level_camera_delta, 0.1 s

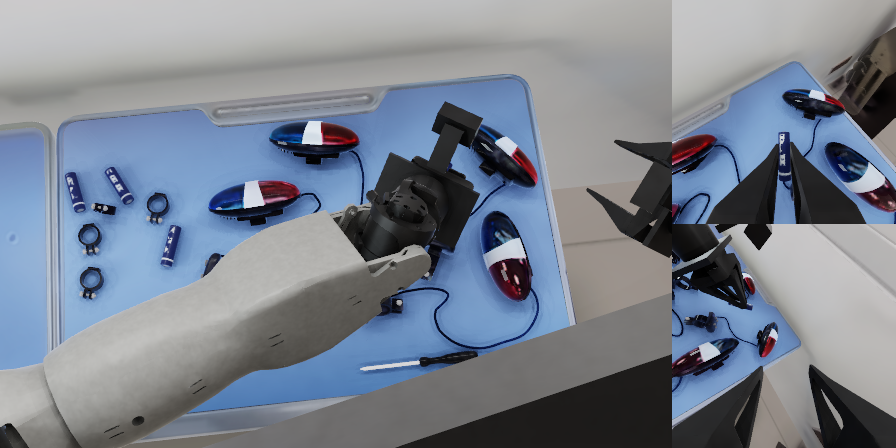R 293 830 324, -62 47 63, 47 -42 77, 55. L 118 890 339, 31 76 57, 89 -2 -46, 13. Camera 964, 0 95 30, 100 0 0

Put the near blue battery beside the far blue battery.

R500500500500500500501 L468498483500497500487
